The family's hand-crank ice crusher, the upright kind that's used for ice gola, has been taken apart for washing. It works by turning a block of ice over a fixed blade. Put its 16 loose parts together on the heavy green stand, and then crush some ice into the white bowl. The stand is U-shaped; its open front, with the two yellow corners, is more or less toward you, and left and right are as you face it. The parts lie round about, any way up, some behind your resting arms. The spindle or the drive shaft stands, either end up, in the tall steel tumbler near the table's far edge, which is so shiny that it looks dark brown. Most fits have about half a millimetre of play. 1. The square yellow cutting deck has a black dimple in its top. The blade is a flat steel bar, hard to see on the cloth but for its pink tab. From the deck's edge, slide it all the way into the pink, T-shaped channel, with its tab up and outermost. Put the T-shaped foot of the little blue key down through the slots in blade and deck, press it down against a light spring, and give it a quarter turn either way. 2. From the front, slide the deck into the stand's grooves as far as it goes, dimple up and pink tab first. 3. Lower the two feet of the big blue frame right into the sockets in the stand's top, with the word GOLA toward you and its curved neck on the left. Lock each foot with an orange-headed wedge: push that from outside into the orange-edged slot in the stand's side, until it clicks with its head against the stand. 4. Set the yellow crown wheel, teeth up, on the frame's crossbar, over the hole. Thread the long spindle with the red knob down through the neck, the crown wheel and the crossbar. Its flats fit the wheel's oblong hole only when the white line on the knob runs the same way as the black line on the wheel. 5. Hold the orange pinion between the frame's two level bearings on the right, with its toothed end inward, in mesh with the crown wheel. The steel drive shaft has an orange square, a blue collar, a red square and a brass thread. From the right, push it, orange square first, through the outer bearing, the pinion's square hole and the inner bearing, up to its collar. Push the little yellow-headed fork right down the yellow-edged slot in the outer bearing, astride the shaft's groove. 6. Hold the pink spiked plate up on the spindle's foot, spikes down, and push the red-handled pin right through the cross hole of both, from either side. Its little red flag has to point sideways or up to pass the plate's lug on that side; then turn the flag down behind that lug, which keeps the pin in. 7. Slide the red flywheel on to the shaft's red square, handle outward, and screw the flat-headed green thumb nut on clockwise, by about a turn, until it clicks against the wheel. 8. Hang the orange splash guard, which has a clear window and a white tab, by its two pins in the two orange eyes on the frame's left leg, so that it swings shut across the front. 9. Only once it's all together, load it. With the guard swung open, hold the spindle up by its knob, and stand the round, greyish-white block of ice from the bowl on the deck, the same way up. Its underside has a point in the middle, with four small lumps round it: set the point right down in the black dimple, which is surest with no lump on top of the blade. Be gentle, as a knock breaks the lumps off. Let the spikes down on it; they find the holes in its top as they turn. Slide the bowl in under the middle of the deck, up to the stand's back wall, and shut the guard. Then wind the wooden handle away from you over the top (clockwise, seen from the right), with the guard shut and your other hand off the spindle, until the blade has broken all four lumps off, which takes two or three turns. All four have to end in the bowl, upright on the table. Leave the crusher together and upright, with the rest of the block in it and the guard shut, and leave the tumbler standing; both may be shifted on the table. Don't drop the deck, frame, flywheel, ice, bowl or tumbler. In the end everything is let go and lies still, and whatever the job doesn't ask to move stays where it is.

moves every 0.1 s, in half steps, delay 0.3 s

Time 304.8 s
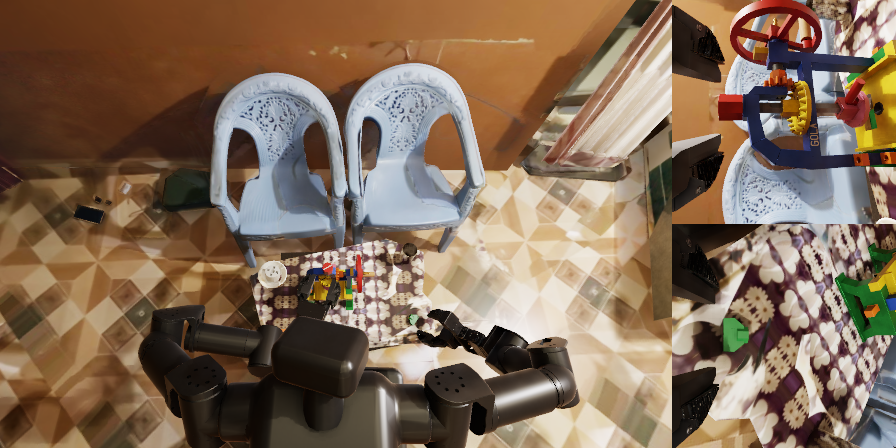C565 R575844310446575540560500580063e617717259 L487778336525534590404499527054e388736282

R479528513 L514506529
R488520508 L513500521
R495512507 L510498513
R496508505 L510500508
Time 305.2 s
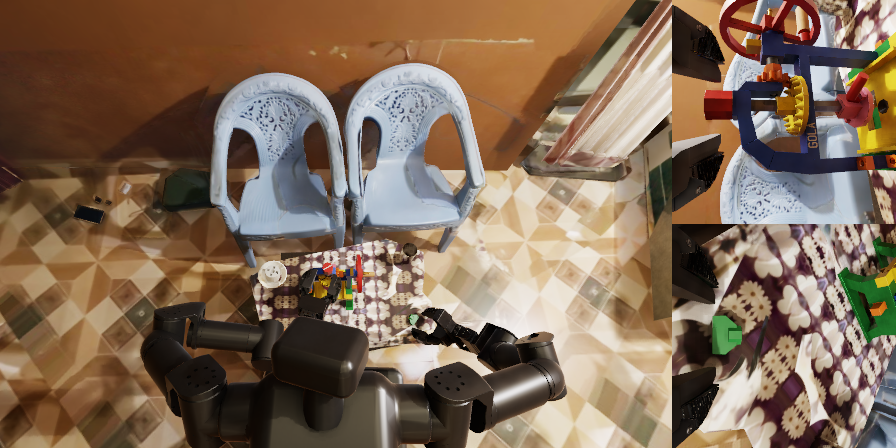C565 R570850313446574539560501580063e614723262 L488781342526534590404499528054e389736283

R497504503500500500460 L508498506500500500460
R498502499500500500460 L508496501500500500460
R498500499499500502460 L508494501501500498460
R498500499499500502461 L504496502503500499470
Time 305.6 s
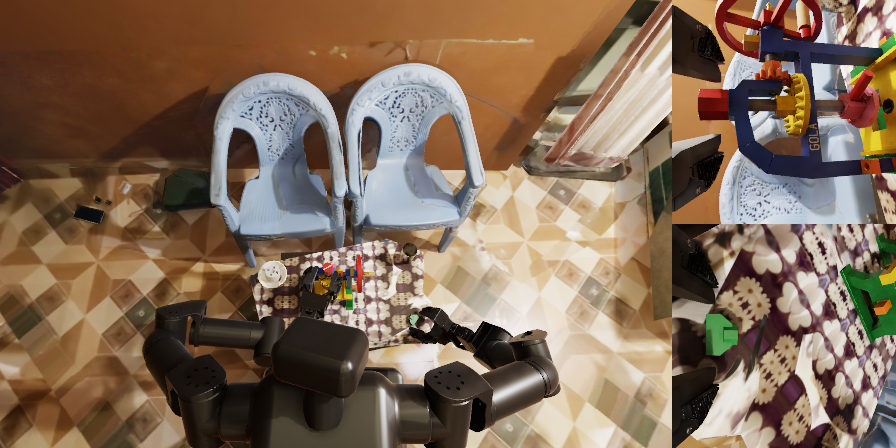C565 R569852314446575540560501580061e612725263 L489781344526534591404499527051e390737284

R498502499500500500460 L504496502503500499470
R497502501500500500460 L504496502500500500470
L503496503
L503496503
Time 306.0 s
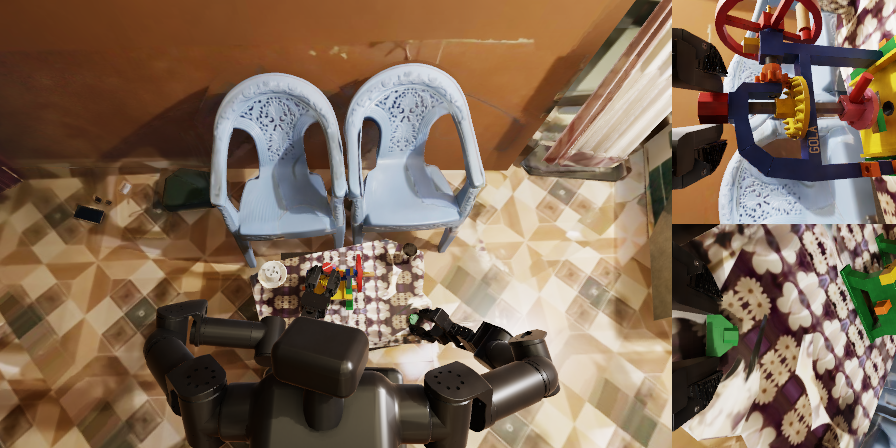C565 R569852314446574539560501580041e612725263 L489781343526534590404499528032e390737284

L504496502
L504496502
L504496502
L504496502
